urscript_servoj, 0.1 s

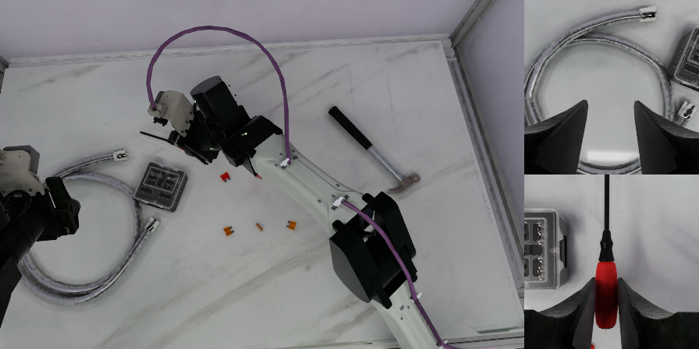R joints 36 143 123 -23 -23 -22, 478 108 53, 31 71 -63, 92 -39 2, 23. L joints 5 72 48 -18 4 3, 344 328 129, 75 0 -66, 1 -100 1, 49. Camera 142 -10 763, 34 -4 -94, -8 -100 1
servoj([0.6205, 2.4975, 2.1430, -0.4031, -0.3985, -0.3810]) # right
rq_move(187) # right
servoj([0.0844, 1.2509, 0.8357, -0.3090, 0.0649, 0.0487]) # left
rq_move(107) # left

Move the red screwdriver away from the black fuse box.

servoj([0.5685, 2.3825, 2.1010, -0.3675, -0.4183, -0.4029]) # right
rq_move(254) # right
rq_move(105) # left
